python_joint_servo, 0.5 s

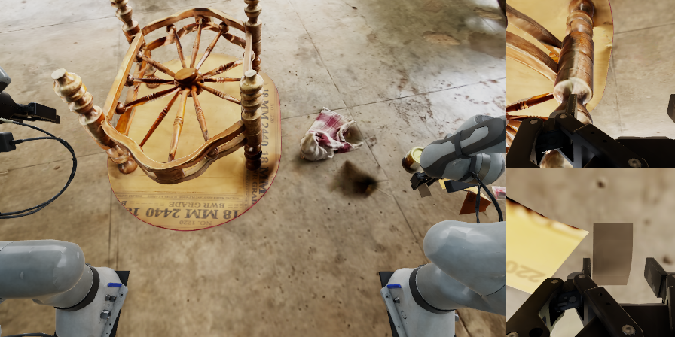R joints -37 7 15 -159 -8 165 -28, 356 -602 19, -1 0 -100, -26 97 0, 55. L joints 2 -63 9 -161 4 126 7, 348 533 381, 46 0 -89, -2 100 -1, 88. Camera -108 -8 906, 51 1 -86, 1 -100 -1
right.servo_j([-0.639, 0.123, 0.261, -2.779, -0.148, 2.886, -0.482])
right.gripper.move(0.055)
left.servo_j([0.042, -1.097, 0.152, -2.811, 0.077, 2.196, 0.114])
left.gripper.move(0.088)

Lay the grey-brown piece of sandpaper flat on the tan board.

right.servo_j([-0.624, 0.159, 0.234, -2.773, -0.185, 2.924, -0.449])
right.gripper.move(0.015)
